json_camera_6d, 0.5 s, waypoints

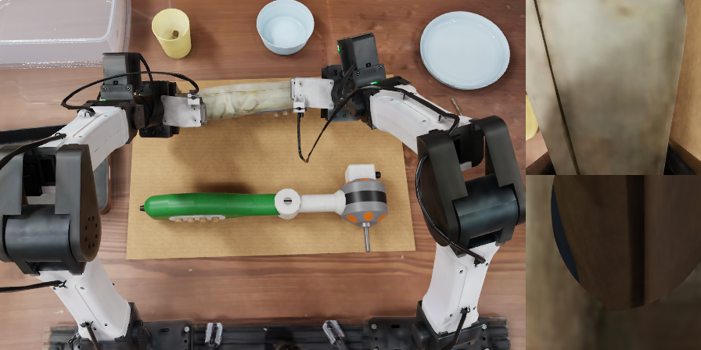R 127 -166 972, -25 -21 95, -1 -98 -22, 44. L -170 -136 964, 33 -21 92, 2 98 21, 49. Camera 917, -1 -31 -95
{"right": {"position": [0.127, -0.166, 0.972], "rotation": [-0.968, 0.068, -0.243, -0.015, -0.976, -0.216], "gripper": 0.044}, "left": {"position": [-0.170, -0.136, 0.964], "rotation": [0.944, 0.047, -0.328, 0.024, 0.977, 0.211], "gripper": 0.049}}

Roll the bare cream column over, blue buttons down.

{"right": {"position": [0.129, -0.168, 0.976], "rotation": [-0.962, 0.157, -0.223, -0.009, -0.833, -0.553], "gripper": 0.000}, "left": {"position": [-0.170, -0.139, 0.965], "rotation": [0.948, 0.171, -0.267, 0.004, 0.835, 0.550], "gripper": 0.008}}
